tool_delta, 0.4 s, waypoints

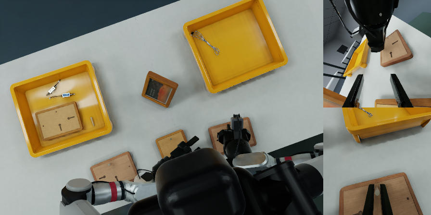R 268 1249 -18, -1 80 59, 100 -1 3, 7. L 131 1211 -84, 76 29 59, 25 69 -67, 54. Camera 1294, -1 100 5, 100 1 0

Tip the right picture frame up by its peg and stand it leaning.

R510497498497485496493 L500500500500500500501
